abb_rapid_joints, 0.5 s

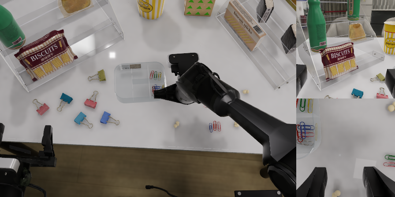R joints 37 104 -72 -11 46 42, 316 -76 72, 23 2 -97, 10 -100 0, 39. L joints -3 3 0 -1 7 0, 180 289 178, 100 -1 -3, -1 -100 -6, 90. Camera 7 6 850, 36 1 -93, 4 -100 0
T_ROB_R: MoveAbsJ [36.8,104.5,-71.6,-10.7,46.0,42.2], vmax, fine, tool0;
T_ROB_R: g_MoveTo 38.7;
T_ROB_L: MoveAbsJ [-3.0,2.7,0.0,-0.9,7.1,0.3], vmax, fine, tool0;
T_ROB_L: g_MoveTo 89.6;

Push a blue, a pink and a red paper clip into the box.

T_ROB_R: MoveAbsJ [32.5,96.4,-55.0,-10.8,37.9,40.4], vmax, fine, tool0;
T_ROB_R: g_MoveTo 39.8;
